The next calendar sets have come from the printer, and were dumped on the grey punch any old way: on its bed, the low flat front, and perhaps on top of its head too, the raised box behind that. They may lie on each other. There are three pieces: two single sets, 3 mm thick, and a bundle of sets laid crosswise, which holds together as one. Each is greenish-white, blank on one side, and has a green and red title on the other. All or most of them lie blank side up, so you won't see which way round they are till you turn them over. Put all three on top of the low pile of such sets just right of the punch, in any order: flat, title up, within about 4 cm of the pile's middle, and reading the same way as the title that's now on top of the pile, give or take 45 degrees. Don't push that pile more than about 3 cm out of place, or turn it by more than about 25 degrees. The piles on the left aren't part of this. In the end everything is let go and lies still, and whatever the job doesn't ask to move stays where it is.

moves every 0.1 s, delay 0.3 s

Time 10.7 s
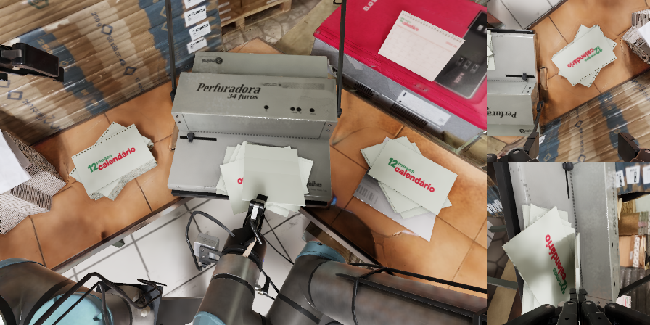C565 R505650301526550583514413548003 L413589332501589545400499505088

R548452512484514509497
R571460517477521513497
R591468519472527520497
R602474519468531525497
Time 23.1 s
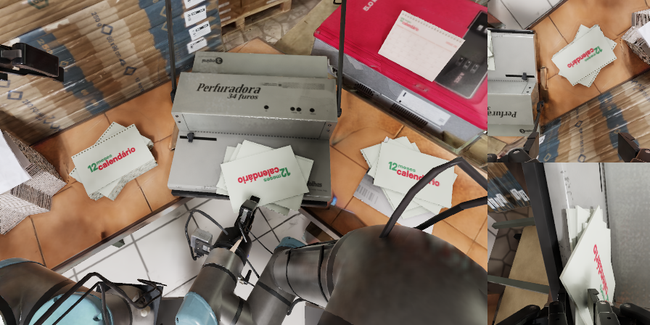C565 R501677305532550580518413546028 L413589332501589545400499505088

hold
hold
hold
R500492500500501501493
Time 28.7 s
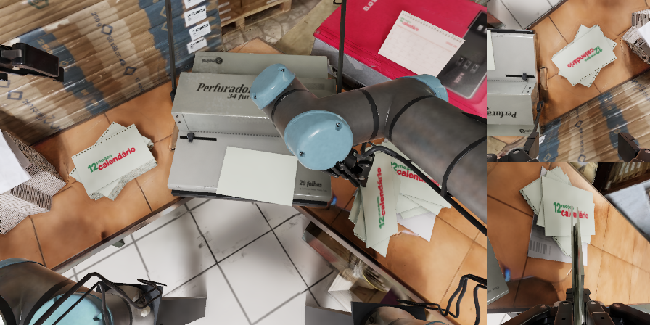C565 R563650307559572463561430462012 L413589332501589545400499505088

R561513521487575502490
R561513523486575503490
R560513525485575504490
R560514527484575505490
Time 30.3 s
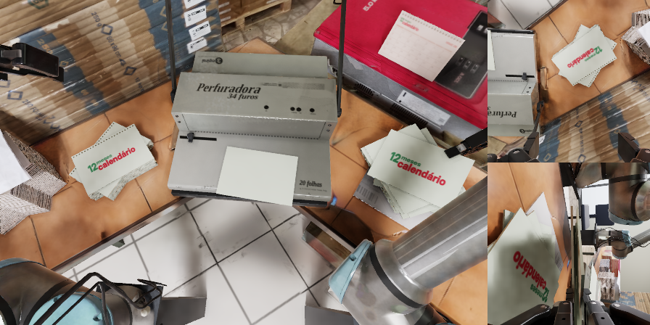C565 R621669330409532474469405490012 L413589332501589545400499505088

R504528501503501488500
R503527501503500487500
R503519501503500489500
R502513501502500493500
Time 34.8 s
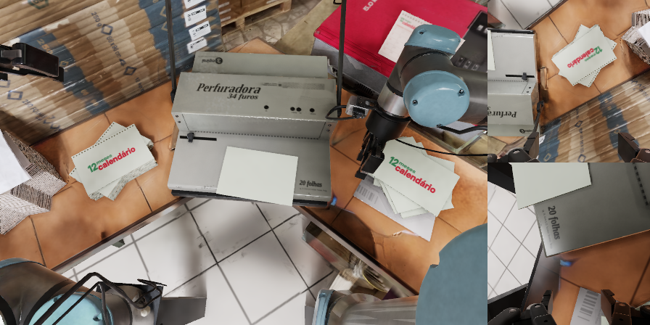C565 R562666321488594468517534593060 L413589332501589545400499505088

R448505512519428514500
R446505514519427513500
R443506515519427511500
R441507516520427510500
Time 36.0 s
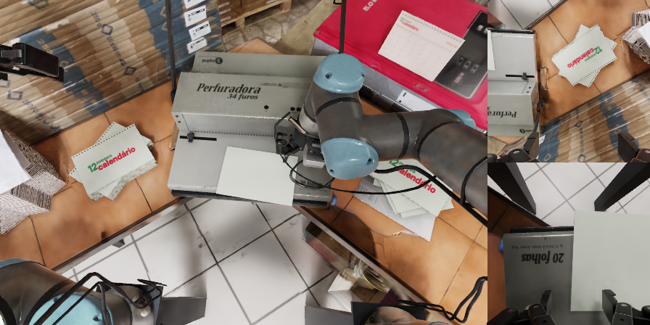C565 R526672330490600499401490506061 L413589332501589545400499505088

R498503500
R498502500
hold
hold
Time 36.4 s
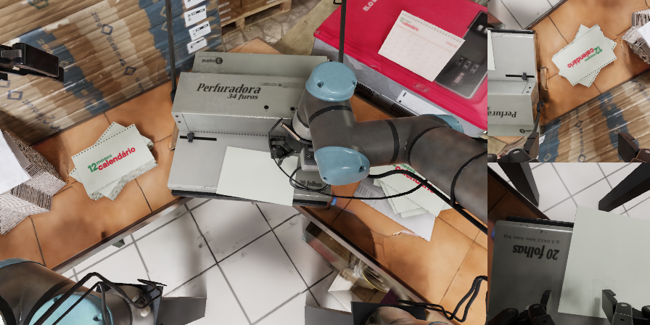C565 R524674330490599501401490499061 L413589332501589545400499505088

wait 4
R501504500
R501509500
R501511500
R500513500
R500511500
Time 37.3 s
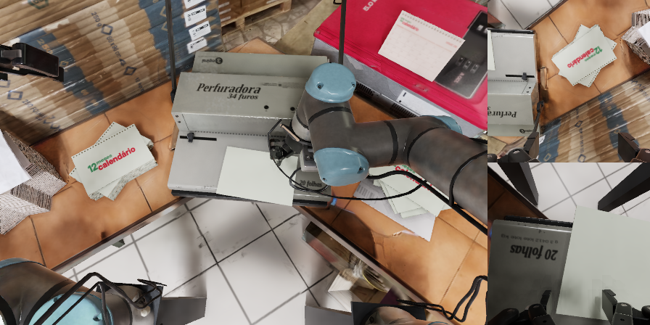C565 R524675330489599500401489498061 L413589332501589545400499505088

R500508500
R500506500
R500505500
R494503500
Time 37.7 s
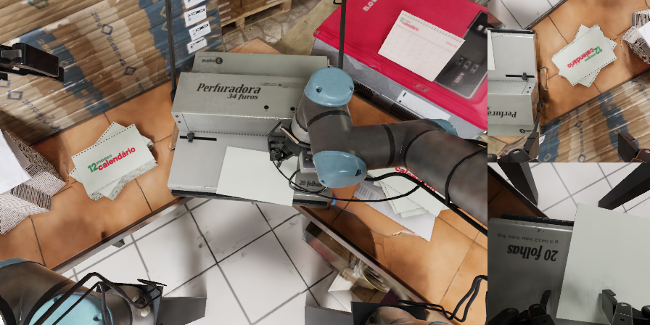C565 R524677330489599500401489498061 L413589332501589545400499505088

R489502500
R484502499
R479501499
R500500500
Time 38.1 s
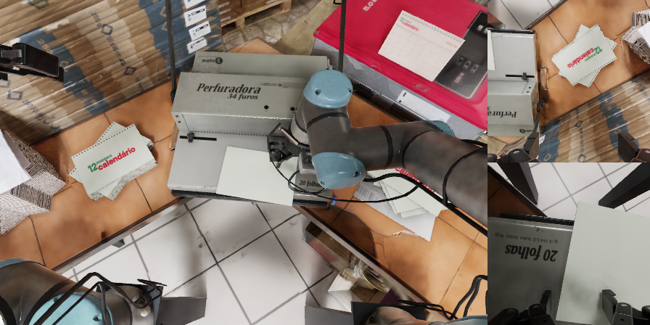C565 R523678330489599501401489498061 L413589332501589545400499505088

hold
R505500501
R505500500
R504500500
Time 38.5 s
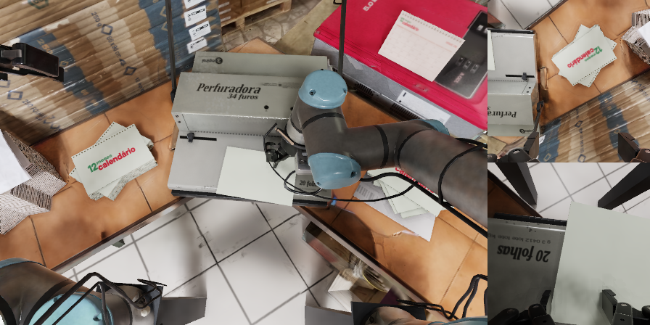C565 R522678330489599501401489498061 L413589332501589545400499505088

R502500499
hold
hold
hold
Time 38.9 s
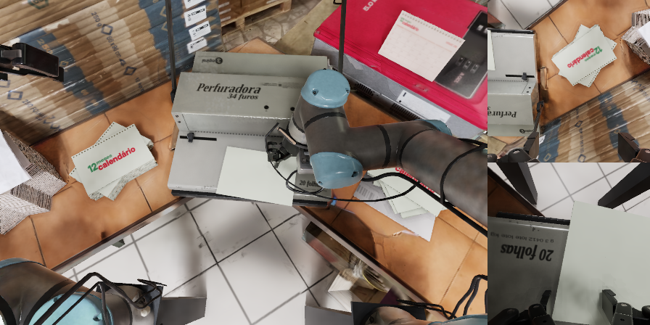C565 R523678330489599501401489498061 L413589332501589545400499505088

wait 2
R496500500
R494500500
R488500500
R483500500
R479500500
R476500500
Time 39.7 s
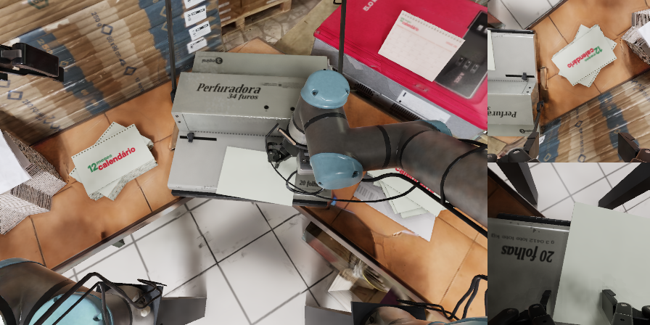C565 R522678330489599500401489498061 L413589332501589545400499505088

R500500500
R500500500
R509500501
R509500501
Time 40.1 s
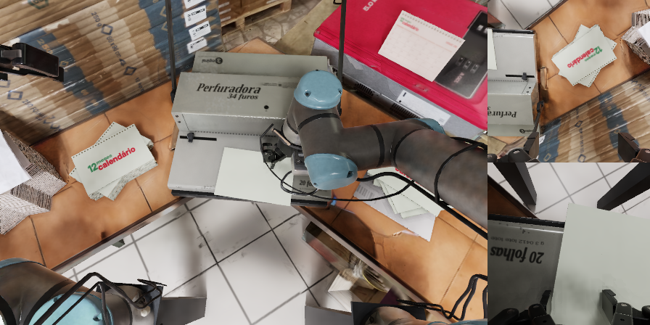C565 R519678329489599500401489498061 L413589332501589545400499505088

R507500500
R505500500
R503500500
hold
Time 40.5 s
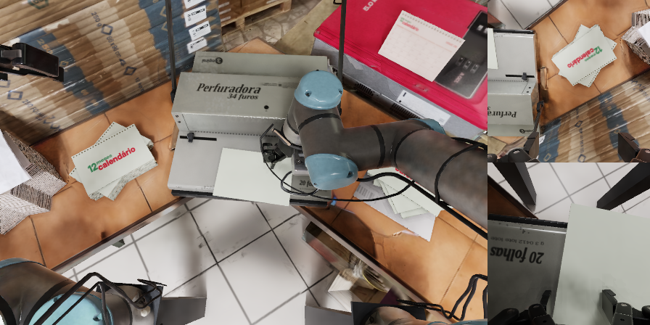C565 R521678329489599500401489498061 L413589332501589545400499505088

hold
hold
hold
hold
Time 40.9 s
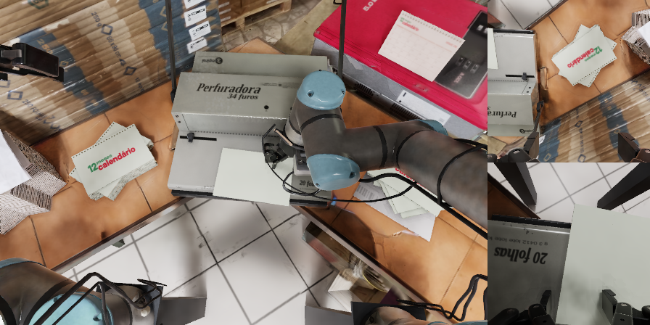C565 R521678329489599500401489498061 L413589332501589545400499505088

hold
R498499501
R497498501
R491498501
R486498500
R482499501
R479499501
R478500501
R477499501
R477499501
R476499501
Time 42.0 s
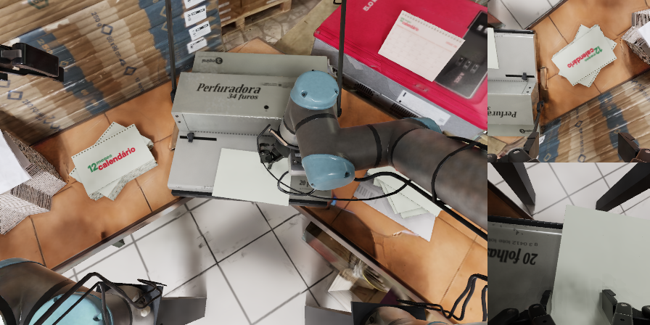C565 R516678329489599500401489498061 L413589332501589545400499505088

R476500501
R476500501
R477500501
R477499501
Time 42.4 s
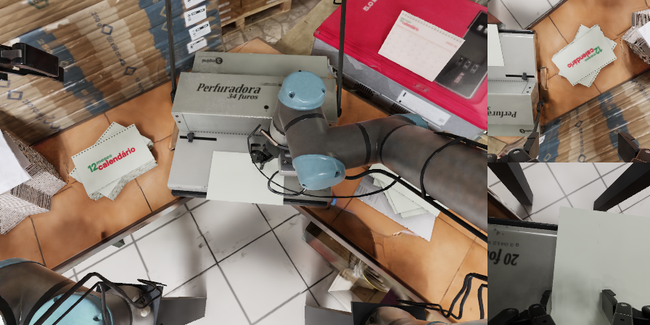C565 R511678329489599500401489498061 L413589332501589545400499505088

R482499501
R487499501
R492499501
R495499501
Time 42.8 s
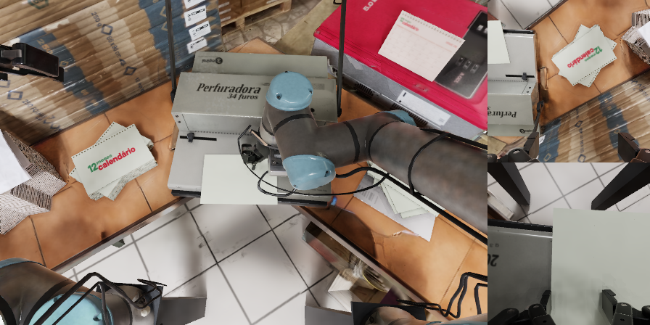C565 R506678329489599500401489498061 L413589332501589545400499505088

R497500501
hold
hold
hold
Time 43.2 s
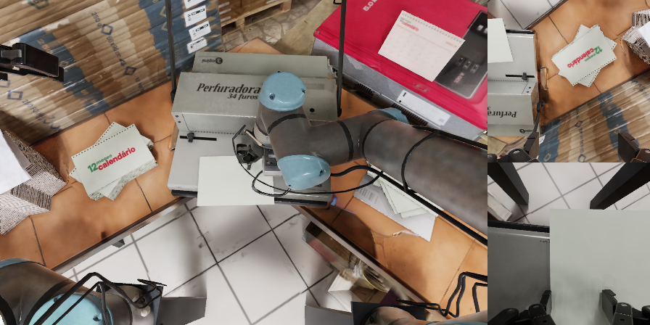C565 R504678329489599500401489498061 L413589332501589545400499505088

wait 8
R503494500
R505489500
R505480499501498499500
R504473498503496499500
R497472492511485496500
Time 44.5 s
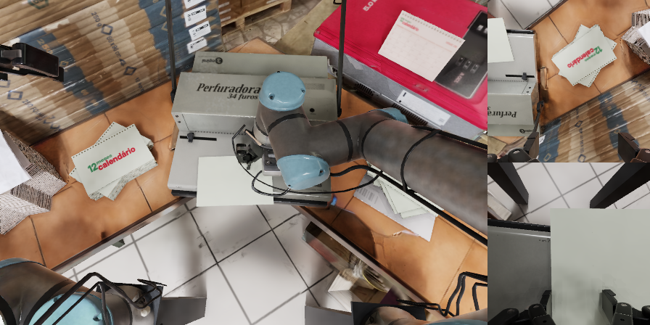C565 R505677329489599500401489498061 L413589332501589545400499505088

R491475485519475493500
R484482476528463489492
R480489470535454486492
R477491465539449484486
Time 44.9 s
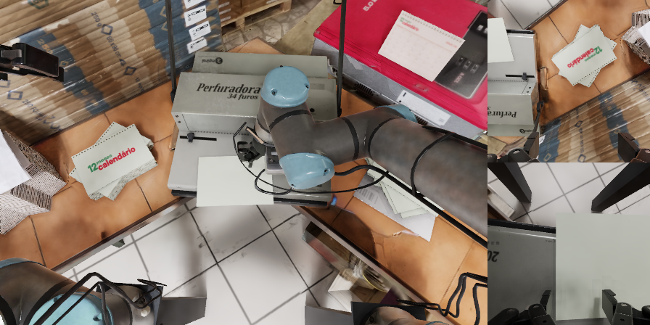C565 R505671327492599507401493487061 L413589332501589545400499505088

R475491462542447482487
R475488459544446481489
R475486457545447479489
R475488455545447477489
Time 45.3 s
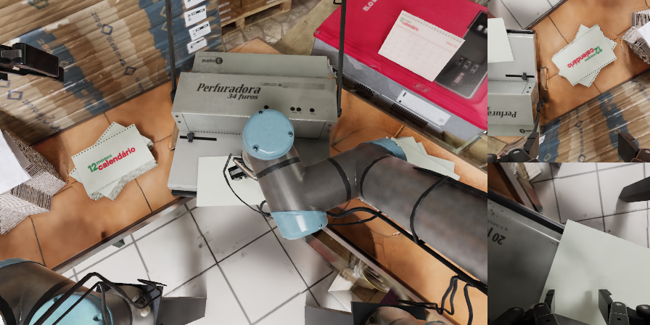C565 R500669321495595531412511454053 L413589332501589545400499505088

R476491453544448474490
R476501451542449470494
R477510450541450467495
R478523454537454466500
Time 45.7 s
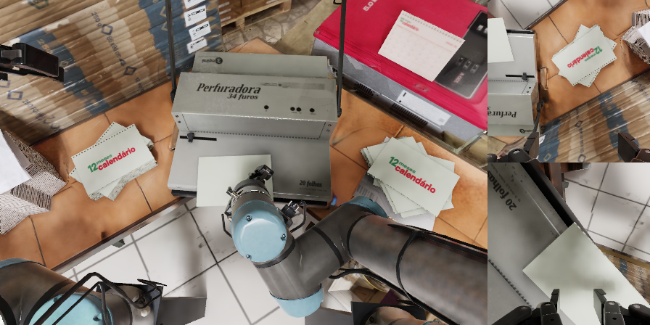C565 R494667311489578561444546431042 L413589332501589545400499505088

R480533459534458466500
R484535475526468473500
R487534489519478479500
R492525497512487487500
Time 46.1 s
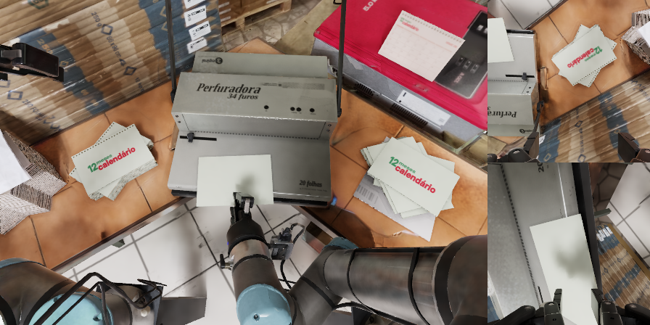C565 R487670301479559578490578438036 L413589332501589545400499505088

R494516501507493493500
R497509501503496496500
R498505501
R499503501
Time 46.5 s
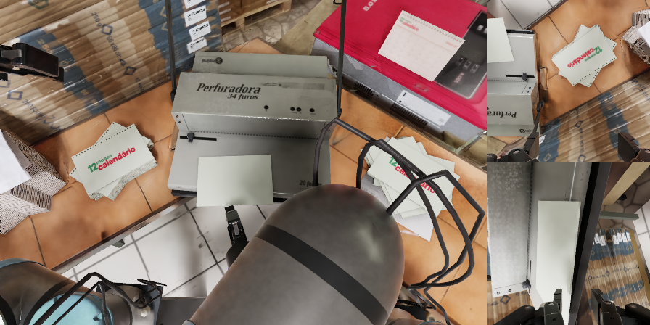C565 R485677298474551582514586451036 L413589332501589545400499505088

R499502501
hold
hold
hold
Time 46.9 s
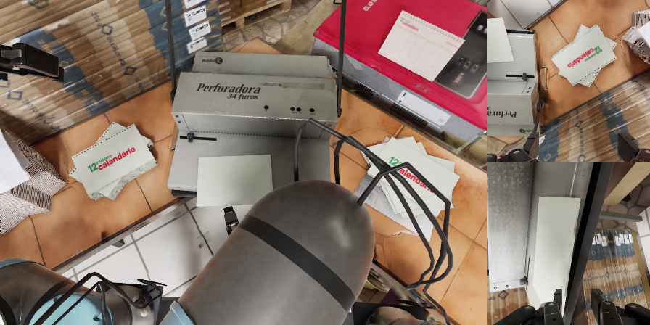C565 R484679298473551582516586452036 L413589332501589545400499505088

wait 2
R498500507
R495500515
R492500523
R490499528
R491499526501500500484
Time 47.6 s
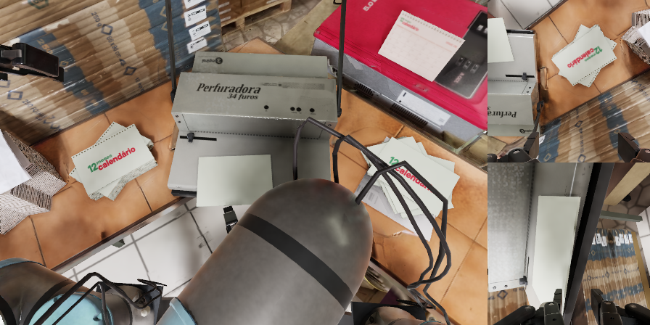C565 R484679299473551582516586452036 L413589332501589545400499505088

R492499523501500500484
R495494516501500500480
R497490510500500500481
R498481506500500500487
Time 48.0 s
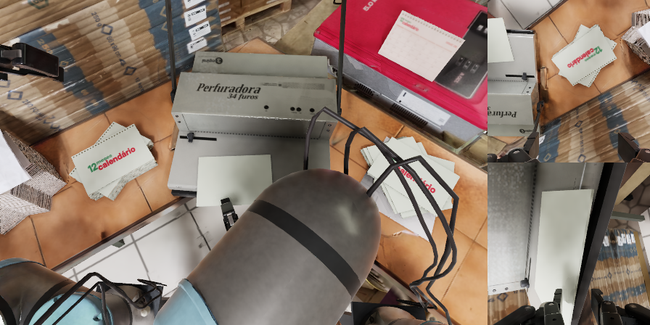C565 R482679305473550582516586452036 L413589332501589545400499505088

R499475504500500500489
R499470504500500500485
R499467504500500500485
R498467506500500500490
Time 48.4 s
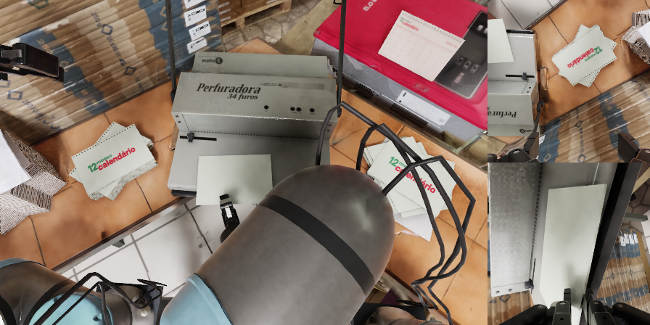C565 R481675308473550582516586452013 L413589332501589545400499505088

R498466507500500500491
R498467508500500500493
R497467509500500500494
R501459506498500499495
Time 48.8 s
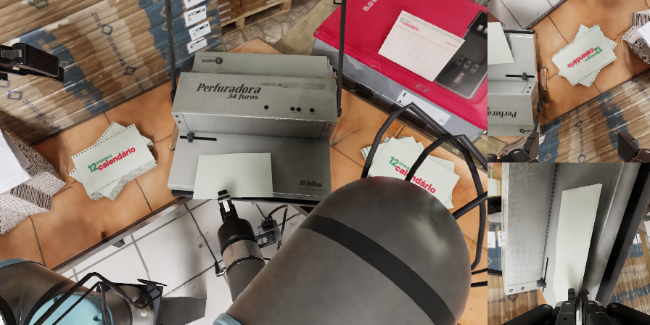C565 R480667309473550582516586452006 L413589332501589545400499505088

R505451502495501499500
R515449504487502497500
R525449507480504495500
R536454508473505494497
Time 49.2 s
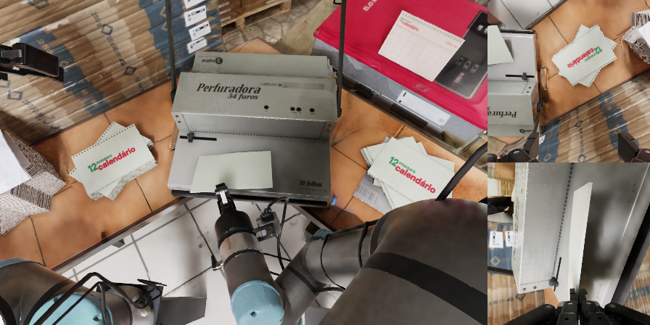C565 R480660311473551582516586451003 L413589332501589545400499505088

R545459508467506493497
R553463503462508494497
R559464498458509494497
R566466490452510495497
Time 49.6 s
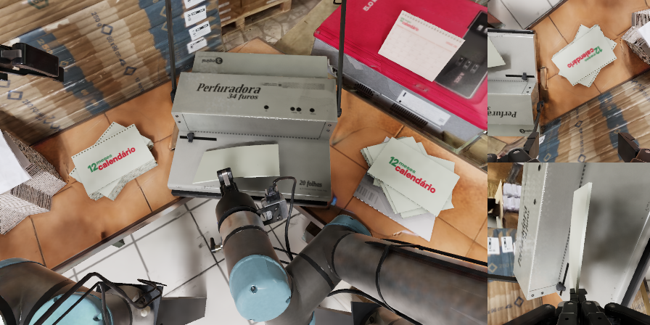C565 R486648313478566572518575437003 L413589332501589545400499505088

R572466483447512496497
R580475479438515497497
R586483477430518498497
R590499481424520500497
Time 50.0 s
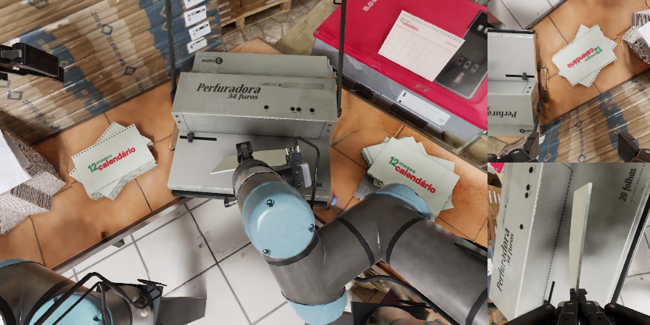C565 R498642314486586549517551415003 L413589332501589545400499505088

R593512486420522502497
R586521491424521504497
R577525495432519506497
R558521498448515506497
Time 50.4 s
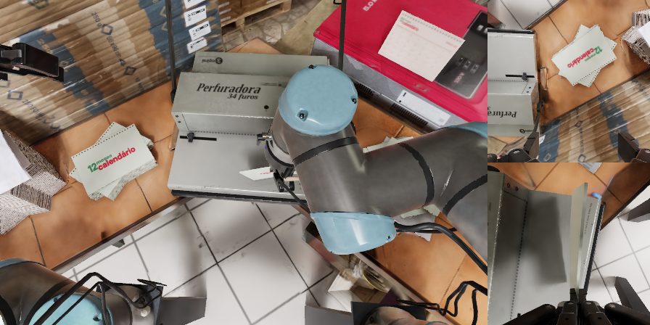C565 R519641310493600495504495400003 L413589332501589545400499505088

R542517500463511506497
R526511501478507504497
R515507501487504502497
R507504500494502501497
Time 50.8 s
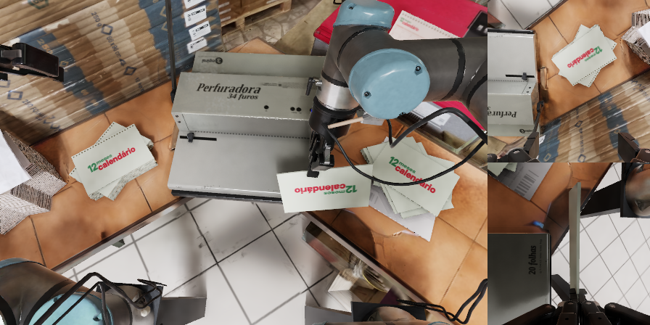C565 R534646309486587453492452413003 L413589332501589545400499505088

R503502500497501501497
hold
hold
hold
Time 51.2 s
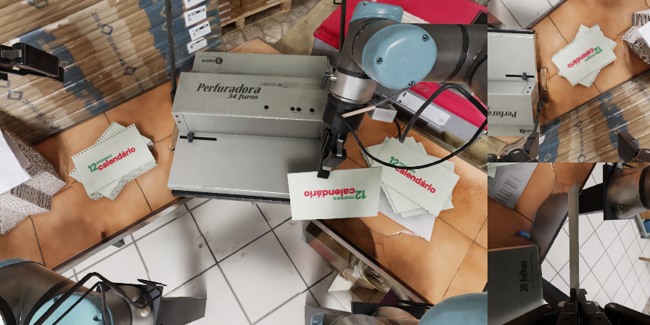C565 R537648309482582445490443418003 L413589332501589545400499505088

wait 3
R504500500502496499497
R509500499504492499497
R519499499509483498497
R527498498513475497497
R542497499517462494497
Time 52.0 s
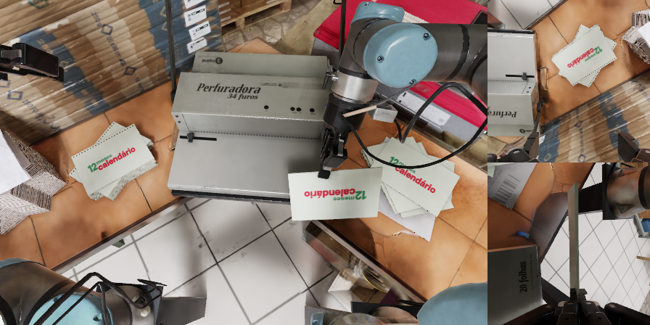C565 R538648309483582445491443418003 L413589332501589545400499505088

R554495501521452492497
R565493506521443488497
R572490510521437484497
R575489515517434480497
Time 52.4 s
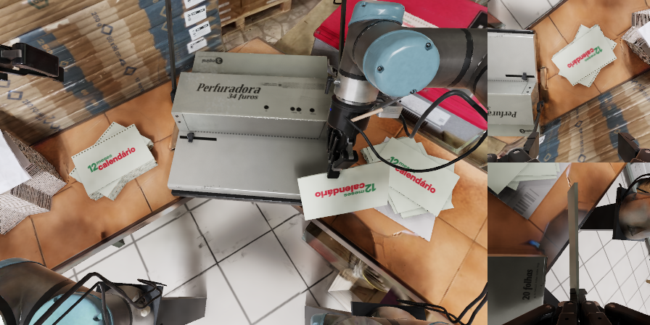C565 R546648309497588453510453412003 L413589332501589545400499505088

R576488518514432476497
R575492520508433472497
R574496521504434468497
R572504518497437464497
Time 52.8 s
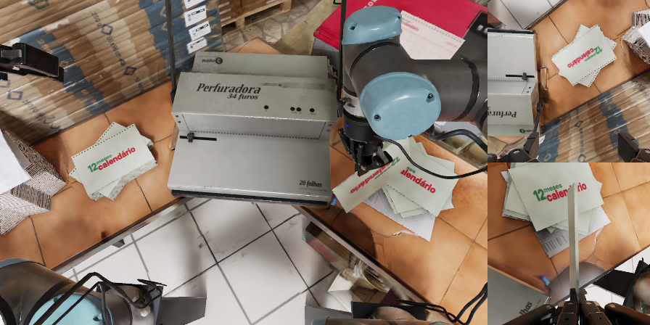C565 R566646313533592479555463425003 L413589332501589545400499505088

R569511514492440461497
R562518507488447461497
R556523501485453462497
R547524495484461465497
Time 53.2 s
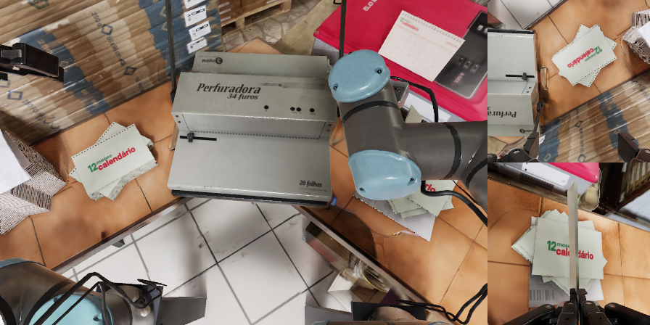C565 R584647318562578507574445461003 L413589332501589545400499505088

R541524490484466468497
R535524486484472470497
R531524482485475472497
R524529481488481477497
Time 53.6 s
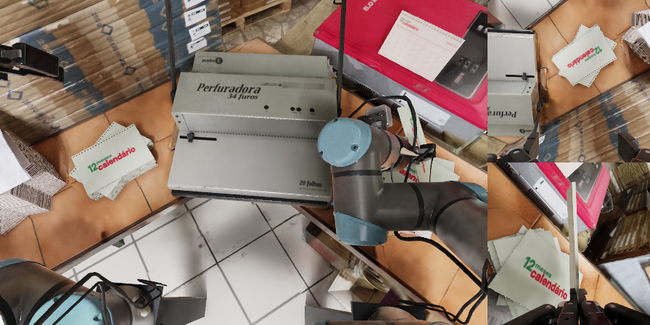C565 R595653320576560524563422494003 L413589332501589545400499505088

R518535481490486481497
R512538484493491487497
R507539488496495492497
R503536491498497496514
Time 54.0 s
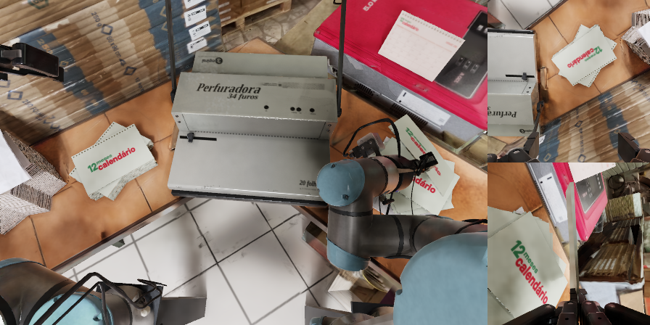C565 R601659317582548531548413511003 L413589332501589545400499505088

R499532494499499498510
R497530495499499500515
R496528495499500500515
R495527496
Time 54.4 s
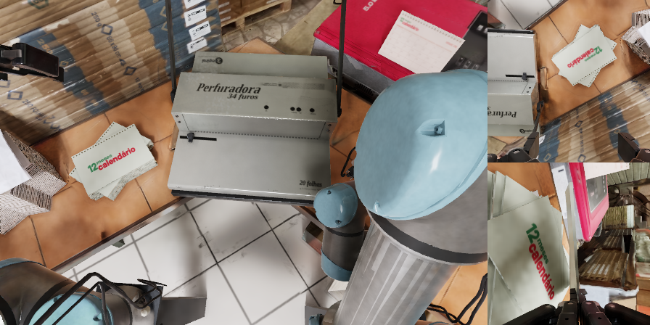C565 R603668315583544533541410516003 L413589332501589545400499505088

R494526497500500501505
R495519498
R497513498
R498507499
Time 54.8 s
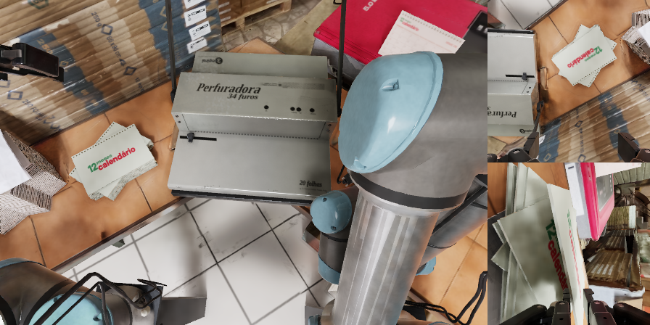C565 R602675314583545533541411517018 L413589332501589545400499505088

R499503499
hold
hold
hold
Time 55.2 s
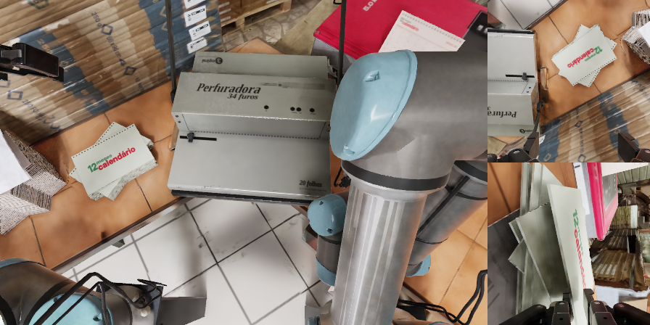C565 R601678313583545533542411517018 L413589332501589545400499505088

hold
R492499497498500503500
R484499494497500507500
R477498490496500510500
R472497488495500512500
R471486489495500511500
